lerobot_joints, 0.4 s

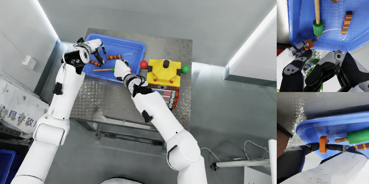R joints -80 6 72 -40 80 -23 14, 640 90 42, 58 -20 -79, 26 96 -6, 12, tips -4 120 208, -5 150 201, -15 117 145, -33 120 143, -51 125 142. L joints -69 8 -15 -57 -67 32 -63, 662 207 109, 21 -67 -71, 95 30 0, 37, tips 86 96 177, 88 163 182, 74 120 126, 90 120 117, 107 125 111. Camera 220 -48 799, 40 9 -91, 21 -98 0
{"right_j1.pos": -80.3, "right_j2.pos": 5.9, "right_j3.pos": 71.5, "right_j4.pos": -40.1, "right_j5.pos": 80.2, "right_j6.pos": -22.9, "right_j7.pos": 13.7, "right_grip.pos": 11, "right_thumb_x.pos": -4.4, "right_thumb_y.pos": 120.1, "right_thumb_z.pos": 208.2, "right_index_x.pos": -5.2, "right_index_y.pos": 149.5, "right_index_z.pos": 201.4, "right_middle_x.pos": -15.4, "right_middle_y.pos": 116.8, "right_middle_z.pos": 145.3, "right_ring_x.pos": -33.1, "right_ring_y.pos": 120.0, "right_ring_z.pos": 143.2, "right_little_x.pos": -50.7, "right_little_y.pos": 124.7, "right_little_z.pos": 142.5, "left_j1.pos": -68.9, "left_j2.pos": 8.4, "left_j3.pos": -14.8, "left_j4.pos": -57.2, "left_j5.pos": -67.1, "left_j6.pos": 32.2, "left_j7.pos": -63.0, "left_grip.pos": 36, "left_thumb_x.pos": 86.5, "left_thumb_y.pos": 96.1, "left_thumb_z.pos": 177.2, "left_index_x.pos": 88.1, "left_index_y.pos": 162.9, "left_index_z.pos": 182.5, "left_middle_x.pos": 74.2, "left_middle_y.pos": 119.9, "left_middle_z.pos": 126.0, "left_ring_x.pos": 89.7, "left_ring_y.pos": 120.5, "left_ring_z.pos": 117.1, "left_little_x.pos": 107.4, "left_little_y.pos": 124.6, "left_little_z.pos": 110.7}

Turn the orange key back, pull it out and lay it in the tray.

{"right_j1.pos": -80.2, "right_j2.pos": 5.9, "right_j3.pos": 71.4, "right_j4.pos": -40.3, "right_j5.pos": 80.0, "right_j6.pos": -22.7, "right_j7.pos": 13.6, "right_grip.pos": 27, "right_thumb_x.pos": -4.4, "right_thumb_y.pos": 120.1, "right_thumb_z.pos": 208.3, "right_index_x.pos": -5.2, "right_index_y.pos": 150.3, "right_index_z.pos": 201.8, "right_middle_x.pos": -15.4, "right_middle_y.pos": 116.8, "right_middle_z.pos": 145.3, "right_ring_x.pos": -33.1, "right_ring_y.pos": 120.0, "right_ring_z.pos": 143.2, "right_little_x.pos": -50.7, "right_little_y.pos": 124.7, "right_little_z.pos": 142.5, "left_j1.pos": -68.9, "left_j2.pos": 8.4, "left_j3.pos": -14.8, "left_j4.pos": -57.2, "left_j5.pos": -67.1, "left_j6.pos": 32.2, "left_j7.pos": -63.0, "left_grip.pos": 39, "left_thumb_x.pos": 86.4, "left_thumb_y.pos": 97.0, "left_thumb_z.pos": 177.1, "left_index_x.pos": 88.1, "left_index_y.pos": 162.6, "left_index_z.pos": 182.4, "left_middle_x.pos": 74.2, "left_middle_y.pos": 119.9, "left_middle_z.pos": 126.0, "left_ring_x.pos": 89.7, "left_ring_y.pos": 120.5, "left_ring_z.pos": 117.1, "left_little_x.pos": 107.3, "left_little_y.pos": 124.6, "left_little_z.pos": 110.7}
